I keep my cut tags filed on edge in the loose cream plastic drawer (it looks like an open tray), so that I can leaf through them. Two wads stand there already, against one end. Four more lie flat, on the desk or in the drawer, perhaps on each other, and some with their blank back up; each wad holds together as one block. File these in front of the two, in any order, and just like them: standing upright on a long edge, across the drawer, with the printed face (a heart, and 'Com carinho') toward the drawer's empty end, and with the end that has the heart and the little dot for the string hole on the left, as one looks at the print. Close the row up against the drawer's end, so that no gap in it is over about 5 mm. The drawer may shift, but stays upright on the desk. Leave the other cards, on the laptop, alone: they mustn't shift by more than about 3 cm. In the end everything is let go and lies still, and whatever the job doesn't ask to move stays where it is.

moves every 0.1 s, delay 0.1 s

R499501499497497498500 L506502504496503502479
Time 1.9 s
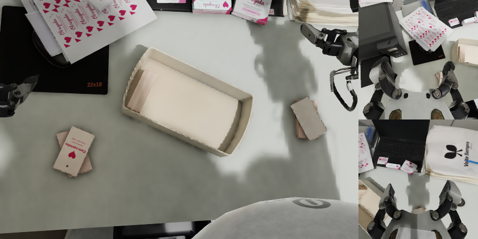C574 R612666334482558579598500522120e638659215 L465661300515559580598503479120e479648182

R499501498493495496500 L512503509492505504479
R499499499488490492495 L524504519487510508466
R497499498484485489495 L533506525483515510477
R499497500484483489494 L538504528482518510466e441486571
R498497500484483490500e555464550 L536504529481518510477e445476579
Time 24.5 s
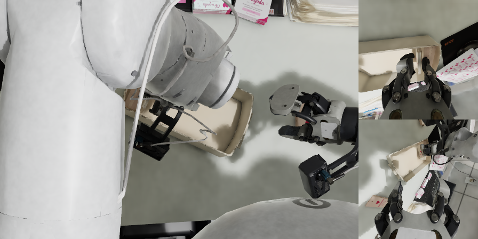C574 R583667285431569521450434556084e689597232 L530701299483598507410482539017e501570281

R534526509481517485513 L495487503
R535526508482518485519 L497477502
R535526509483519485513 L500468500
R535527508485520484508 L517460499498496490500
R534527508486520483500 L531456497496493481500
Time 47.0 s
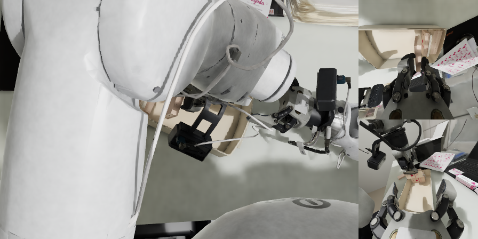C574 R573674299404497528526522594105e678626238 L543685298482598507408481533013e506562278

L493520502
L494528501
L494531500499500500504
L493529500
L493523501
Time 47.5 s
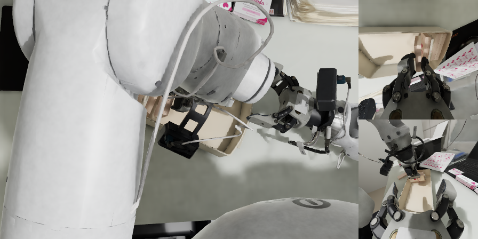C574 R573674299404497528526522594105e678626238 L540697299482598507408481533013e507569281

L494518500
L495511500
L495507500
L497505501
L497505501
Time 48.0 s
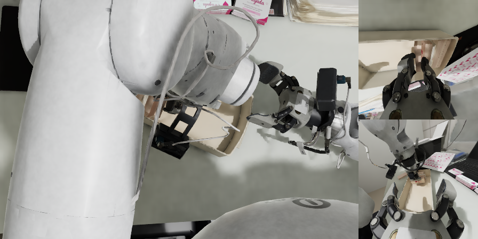C574 R573674299404497528526522594105e678626238 L538702300482598507408481533013e507574282

L499503500500500500514
L500502500500500500506
hold
hold
hold
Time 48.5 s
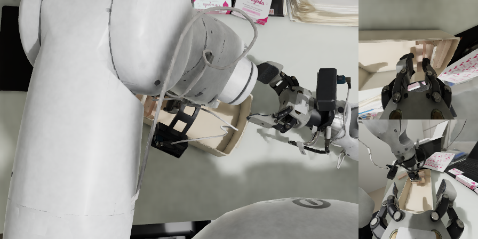C574 R573674299404497528526522594105e678626238 L537703300482598507408481533019e506574282

hold
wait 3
R496500501495497500483 L499497500
R492499502490494499483 L499493500
R484496505483491498471 L498491500
R478494506476488497480 L497491501
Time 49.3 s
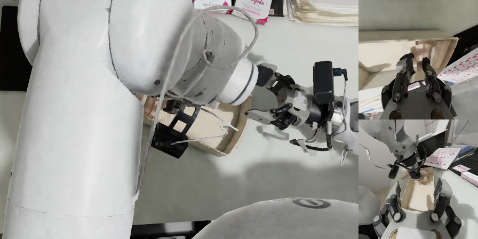C574 R570675299402504520520537591082e677625242 L537701300482598507408481534019e506573281

R475492507474487495471 L495489502
R475492507474487494480 L494487502
R475492507474488492471 L494478500500499499500
R476493507474489491480 L495470496500498499500
R476492507474490489489 L478482480501488496500
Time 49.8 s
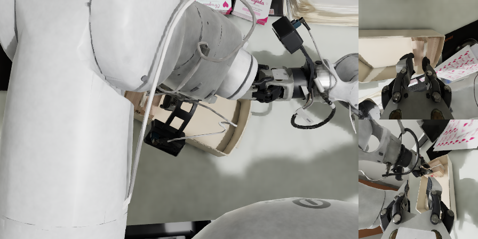C574 R558672301403521492511577563037e669624256 L534693300482598506407481532019e499567280

R476494507474491487500 L460498464501480493500
R475493507475492486500e468500532 L450507453499477493513e439500495
R476493506475492485500e464501531 L451508451498477493513e443501489
R475491506475494484500 L451507453498478493522
R475492508476495483500 L451506454498477493515
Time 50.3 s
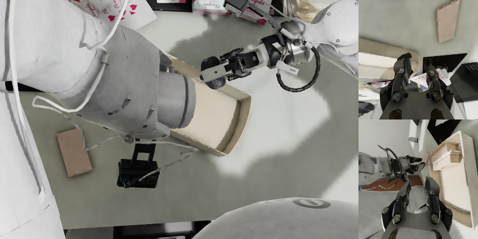C574 R547671303414537464531592523036e653622272 L512694280493600504400494493037e474566275

R476493506478495482500 L455513456497478494522
R477495507480496481500 L459519459497480495515
R483495505486497487500 L476521475498488497522
R488496504492498492500 L491521488498495499515
R495499502496499495500 L499512498500499500508
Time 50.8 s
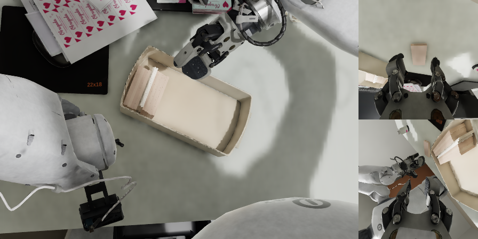C574 R539669305429545447555584498036e634618282 L497703265500600500406500467071e455571267

R497498500 L500504499
hold
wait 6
L500507500
L499515500
L498520501
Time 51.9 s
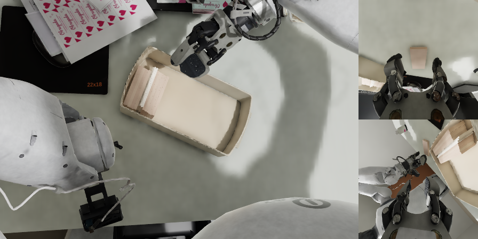C574 R538669305430546446556583497036e632617283 L497707265500600500406500467071e456575269

L498522501500501500500
L499517501
L499511500
L500505501500500500461
L500503502500500500461
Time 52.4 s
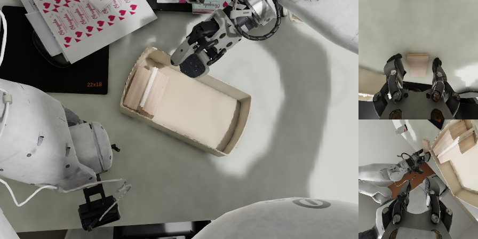C574 R538669305430546446556583497036e632617283 L497713264500600500405500468065e458581271

L500501502500500500474
L499501501500500500485
L499501501500500500485
L499501501500500500485
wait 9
L499493501
L499485501
L501466503500500499490
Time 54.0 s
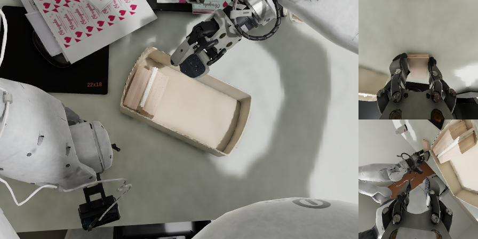C574 R538669305430546446556583497036e632617283 L497711265500600500405500469049e456577269

L502452505500500498490
L509444513501500493490
L513443518501500488490e473457461
L517444525501500484490e472465456
L519447528501500482490
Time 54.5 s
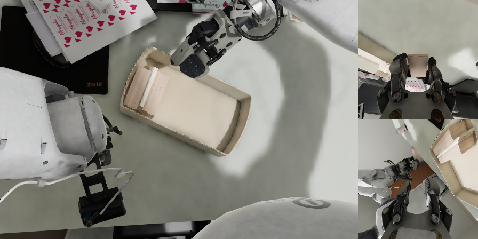C574 R538669305430546446556583497036e632617283 L503685269517599497406515469049e448560256

L521448532501500481490
L521449533501500481490
L520452533502500481490
L520455531502500481490e486505481
L514467524501500487490e490507488
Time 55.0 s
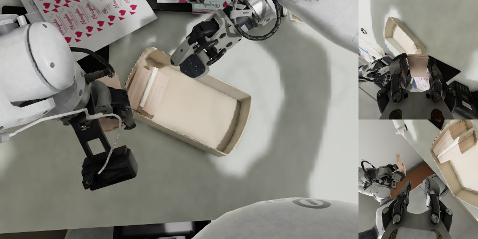C574 R538669305430546446556583497036e632617283 L514660283550587497416547471049e441553242

L509478517501500492490
L504490508501500496490
L500497503
hold
hold
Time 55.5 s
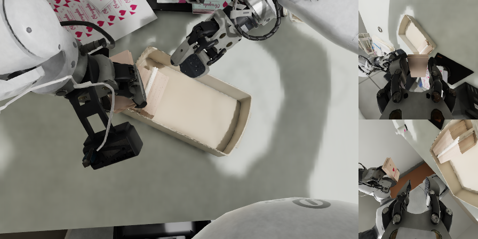C574 R538669305430546446556583497036e632617283 L516655287556583498420553472049e439555240

hold
R501499500501500499500 L501500503497494499490
R502498500502501499500 L503501505493488498490
R505497501504502497500 L505503509487479497490
R507496501504502496500 L506504512482472497490
R507494501505501496500 L506504512481470497490
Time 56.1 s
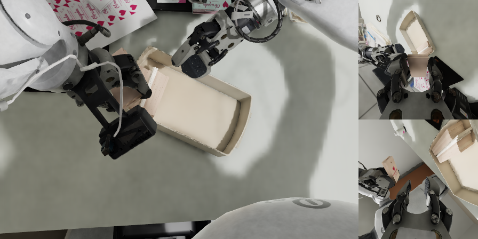C574 R539667304430550449559581499036e636615283 L518655290560580500436548440049e439557241

R508495501505501495500e514485501 L507505512480471496490e497514506
R508495500505501495500e514484501 L507505512479471495490e498514507
R508495500505502495500 L507505513479471495490
R508494500505502496500 L507505512479472495490
R508494501505501496500 L507505511478473495490
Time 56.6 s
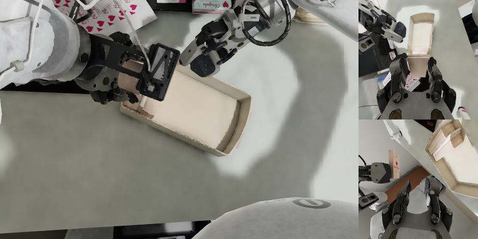C574 R542665304433560455565576504036e642610283 L523657296567574505484520403049e439562245

R508495501505501495500 L507505512477473495490
R507495500505502495500 L507505513477473495490e503509509
R507494500506502496500 L506506512477474495490e501511508
R508494501506501496500 L507505512477474493490
R508494501505501495500 L507505512476475494490
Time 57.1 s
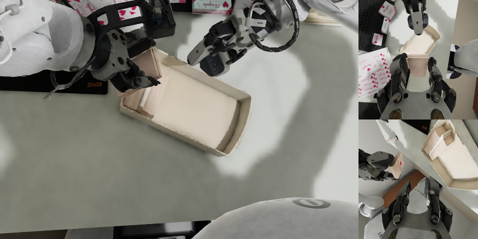C574 R545662304437568463571570509036e647606282 L526659302572568509534476409049e441565250

R508495501505502495500 L507505512475475494490
R507495500505502496500 L507506512475475493490
R508495500505502496500 L507506511475476493490e501513507
R507494501505502495500 L507506511474477493490e500516506
R507494501505501495500 L508504512474477491490
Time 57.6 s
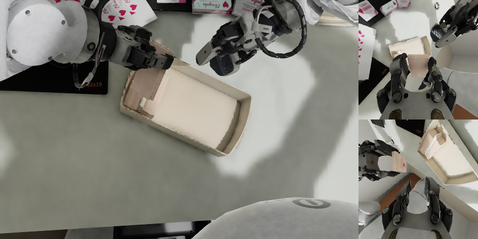C574 R549659304442576471577563512036e651602281 L530661308577562512560435454049e443569255

R507494501505501496500 L508506512475478492490
R507495501505502496500 L510507511476480493490
R506497501504501497500 L513509508486489495490
R504498500 L516512505495496498490e507514511
R503499501 L510508502
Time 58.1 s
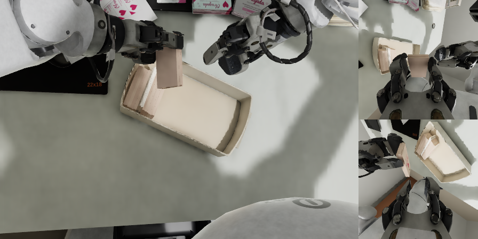C574 R551657304446581476580558515036e653599281 L536664313580558515559420495048e445574259

R502500501 L504502500
hold
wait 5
R496506499 L507505502
R492512498 L513510503
R487520493500500499500 L516511501
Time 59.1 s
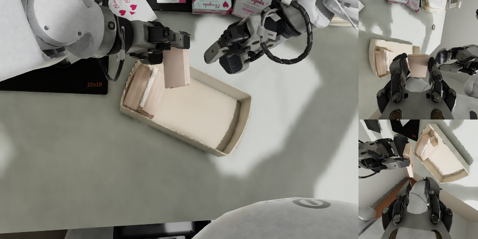C574 R550659305446581477580558515036e652600281 L539667314580558516559419495048e447577262

R484524492 L514510501
R487519492 L508506501
R492513495 L503502500
R495507498499500500464
R496505498499500500464
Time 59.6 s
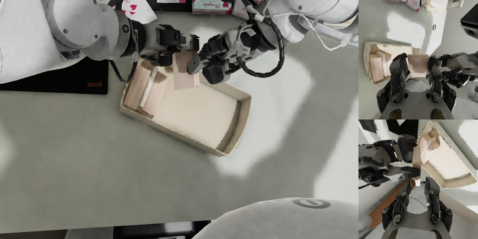C574 R546667302447582478581557515023e649603282 L543669315580558515559419496048e450579265

R497503499500500501477
R498501498500500501488
R498501498500500500488 L501499499501501500519
R498501498500500500488 L501498499501501500519
R498500498 L500499499500500500514
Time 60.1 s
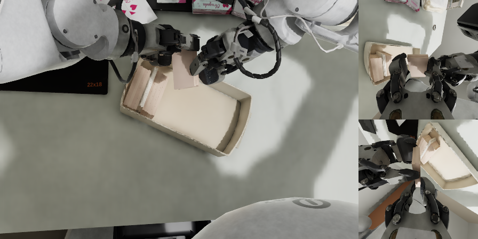C574 R545668302447582478581557515012e648604282 L543669315580558515559419495064e450579265

hold
hold
hold
R503494501 L494497499
R507489503 L490493499
R505500499496507493490 L479486497
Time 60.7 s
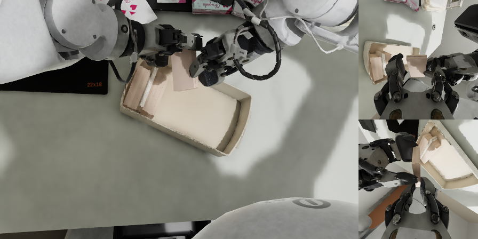C574 R546666302447582477581557515012e647604282 L541668314580558515559419495066e448577263

R501514492492515487490 L470480495
R495522483491518484490 L474482498
R494525481491520483490 L482487499
R494526481492519484490 L492494498e492502491
R501530486494521480490e467460516 L497499499e495504495
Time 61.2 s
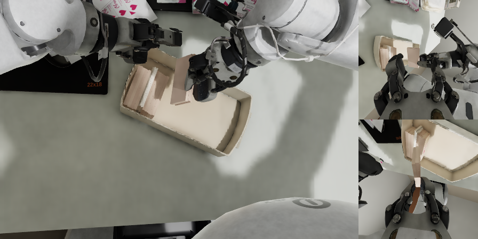C574 R544675295461589478591535480012e642602285 L531661313580558516559420495066e442574256

R504529491497515484490e472473511
R505527497499508490490e479485507
R504514502501502496490
R502504503
R501500502
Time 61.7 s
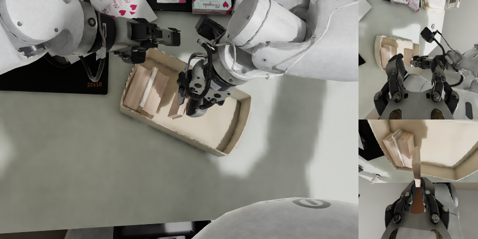C574 R544684292471594481592521467012e633594288 L531661312580558516559419495066e441575254

hold
hold
R501499502
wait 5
R497505502 L495500500500500500505
R493510503 L490500500500500500505
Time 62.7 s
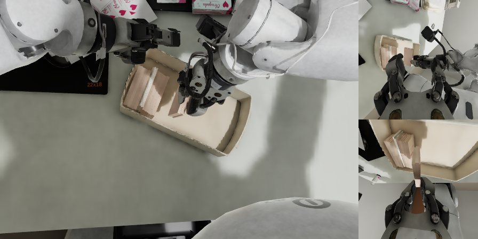C574 R544684293471594481592522467012e632594288 L531661312580558515559419495067e440575254

R493521502e481500504 L482500501500500500508
R494529500e479500504 L475499502501500500506
R497530502500499498504 L472499503501499500507
R495529502 L472500502500499500505
R494523500 L472500502
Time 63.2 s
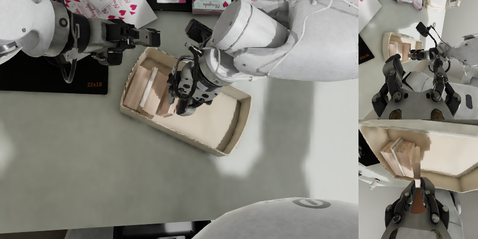C574 R541696295471594481592522467012e625595289 L520661311581557514559419495078e437576248

R495518499e483501501 L472499502e489507484
R494511501e483495502 L473499503e490508484
R496506503 L475499503
R497504503 L482500502
R497504500 L488500502
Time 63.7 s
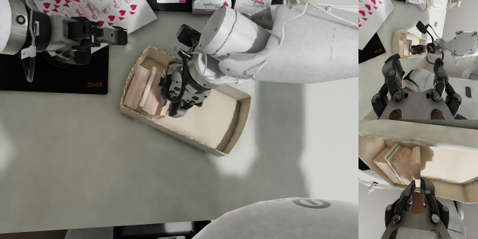C574 R539702295472594481592521467012e619596289 L508661311581557515559419495079e433577243

R499503498500499500514e492494501 L494500501
R500503498500499500506e492492501 L497500501
R502502499
hold
hold
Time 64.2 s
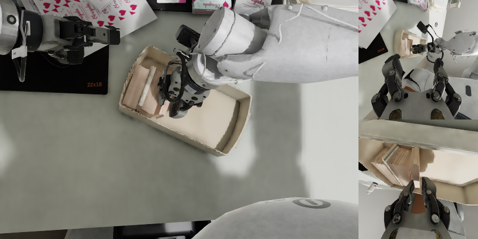C574 R539703295472594481592521468019e617595290 L506661311580558515559419495079e433578242

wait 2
R499496500
R499493501
R498491501
R497491501
R495490502
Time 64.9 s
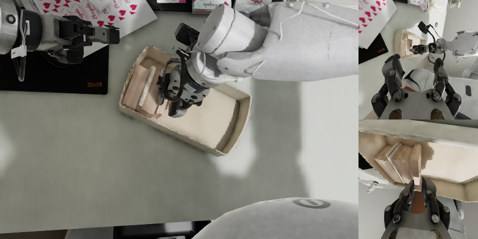C574 R538700295472594481592521468019e616592290 L506661311580558515559419495079e433578242

R494488502e492486500
R496479501e496478500
R501471502
R518467502500500505520
R533466503500500510520
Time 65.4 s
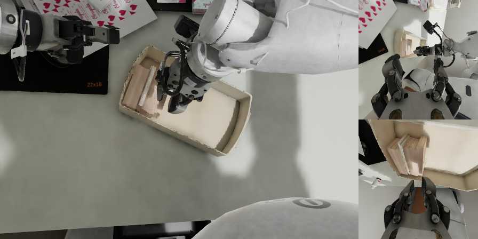C574 R538688295469593480592524468025e621584288 L506661311580558515559419495079e433578242

R546469505500501512533
R548472503499501513522
R547475502499501512533
R544477502500501511523
R532483501500501508513
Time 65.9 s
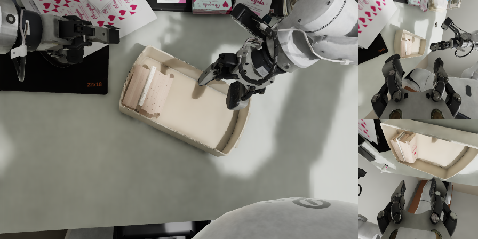C574 R561674297449583479584543468076e647577282 L506661311580558515559419495079e433578242

R522489501500501505500e528503484
R509495500e515505492
R502499500
hold
hold
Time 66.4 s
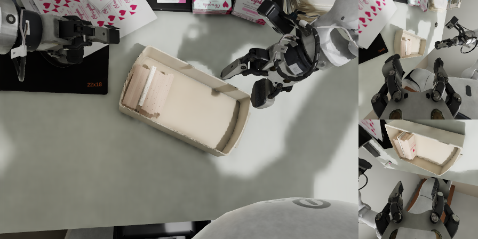C574 R566671298445581479582547467078e657577277 L506661311580558515559419495079e433578242

hold
hold
hold
hold
hold
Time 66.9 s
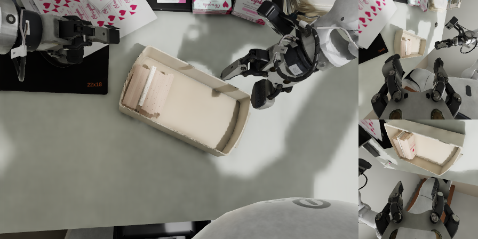C574 R566672297445581479582547467078e657577277 L506661311580558515559419495079e433578242

hold
hold
hold
hold
hold
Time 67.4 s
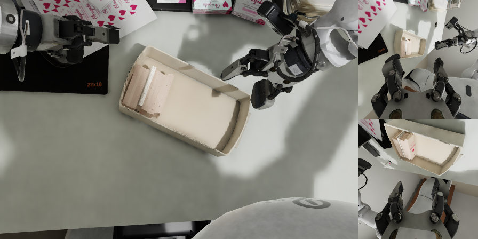C574 R566672297445581479582547467078e657577277 L506661311580558515559419495079e433578242

done
